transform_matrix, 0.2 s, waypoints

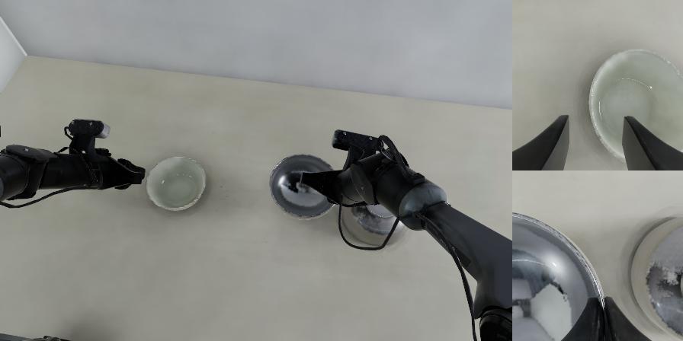R 367 -130 103, 35 9 -93, -5 -99 -12, 4. L 349 280 108, 51 -34 -79, -19 -94 28, 36. Camera 31 -23 728, 50 8 -86, 15 -99 0
right matrix: 0.936 -0.049 0.347 0.367 -0.086 -0.992 0.092 -0.130 0.340 -0.116 -0.933 0.103; gripper: 0.004
left matrix: 0.840 -0.191 0.507 0.349 -0.010 -0.941 -0.337 0.280 0.542 0.279 -0.793 0.108; gripper: 0.036

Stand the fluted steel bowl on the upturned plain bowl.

right matrix: 0.943 -0.043 0.331 0.363 -0.081 -0.991 0.102 -0.179 0.324 -0.123 -0.938 0.132; gripper: 0.000
left matrix: 0.840 -0.191 0.508 0.349 -0.009 -0.941 -0.338 0.280 0.542 0.279 -0.792 0.108
